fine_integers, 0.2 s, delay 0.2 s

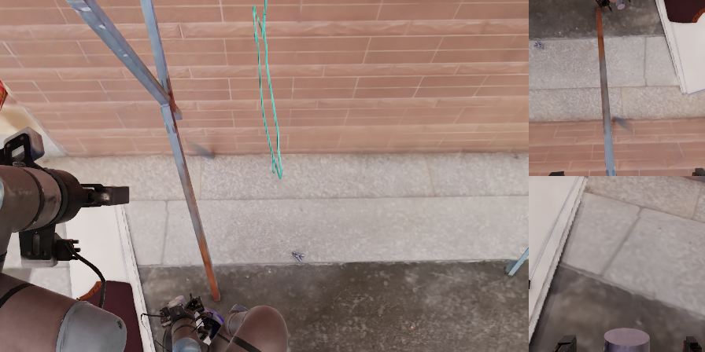R 362 366 221, 62 27 -74, 40 -92 1, 75. L 376 361 1038, 48 -1 -88, 1 100 -1, 88. Camera 82 73 1631, 49 0 -87, 1 -100 0
36225,36597,22128,-27435,-5820,-10648,7466,37598,36128,103760,105,26427,-145,8753

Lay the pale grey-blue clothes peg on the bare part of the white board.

34787,33595,30590,-27613,-5245,-10368,7468,37629,36038,103504,185,26425,-140,8760
